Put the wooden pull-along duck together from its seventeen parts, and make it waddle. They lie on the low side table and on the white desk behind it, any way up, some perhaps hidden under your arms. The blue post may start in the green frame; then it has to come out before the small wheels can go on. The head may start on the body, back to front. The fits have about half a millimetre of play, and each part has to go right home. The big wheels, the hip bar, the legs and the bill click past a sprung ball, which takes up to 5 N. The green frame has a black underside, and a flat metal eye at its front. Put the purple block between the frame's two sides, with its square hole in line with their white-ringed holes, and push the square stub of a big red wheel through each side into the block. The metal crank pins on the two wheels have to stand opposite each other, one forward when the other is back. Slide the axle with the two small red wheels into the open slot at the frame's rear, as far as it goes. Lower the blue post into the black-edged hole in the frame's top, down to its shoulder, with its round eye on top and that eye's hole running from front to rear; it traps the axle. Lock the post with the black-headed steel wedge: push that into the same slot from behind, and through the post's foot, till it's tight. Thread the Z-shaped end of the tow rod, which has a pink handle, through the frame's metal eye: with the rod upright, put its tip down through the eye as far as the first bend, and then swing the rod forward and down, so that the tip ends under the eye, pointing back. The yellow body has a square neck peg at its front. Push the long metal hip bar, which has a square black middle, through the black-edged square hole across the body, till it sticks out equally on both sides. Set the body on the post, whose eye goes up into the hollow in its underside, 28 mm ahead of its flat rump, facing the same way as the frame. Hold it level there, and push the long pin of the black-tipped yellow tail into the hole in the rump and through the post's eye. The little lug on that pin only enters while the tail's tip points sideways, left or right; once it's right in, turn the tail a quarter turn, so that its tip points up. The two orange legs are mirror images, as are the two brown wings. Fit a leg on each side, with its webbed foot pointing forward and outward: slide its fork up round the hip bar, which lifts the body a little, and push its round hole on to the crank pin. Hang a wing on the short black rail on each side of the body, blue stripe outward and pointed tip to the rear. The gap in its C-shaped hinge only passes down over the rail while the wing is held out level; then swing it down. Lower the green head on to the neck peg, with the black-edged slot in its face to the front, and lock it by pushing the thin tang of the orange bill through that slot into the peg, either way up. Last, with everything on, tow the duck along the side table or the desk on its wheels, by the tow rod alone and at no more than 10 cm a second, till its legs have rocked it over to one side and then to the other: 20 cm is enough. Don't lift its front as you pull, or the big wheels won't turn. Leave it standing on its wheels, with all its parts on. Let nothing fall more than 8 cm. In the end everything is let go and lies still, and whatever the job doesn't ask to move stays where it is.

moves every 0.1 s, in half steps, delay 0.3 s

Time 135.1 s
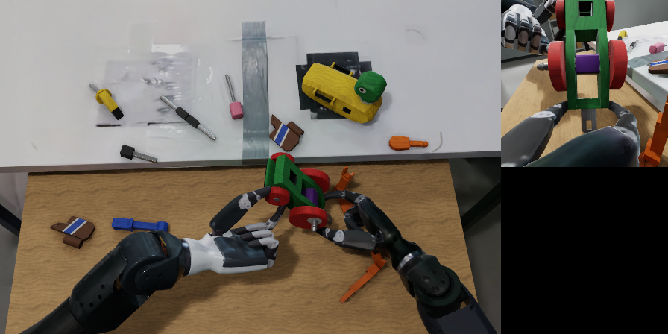C565 R533724328403520511514515598052e591694238 L511697325553486583554581478038e422701259

L504502498500500498517
L502502498500500500514
L500502498500500500506
hold
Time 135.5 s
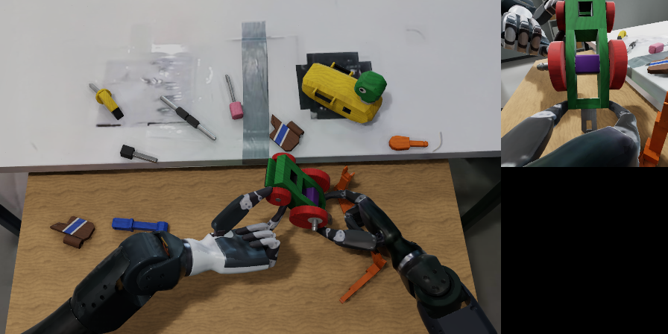C565 R534724328403520511514515598052e591694238 L512697325553486583555581479040e423701259

hold
hold
hold
hold
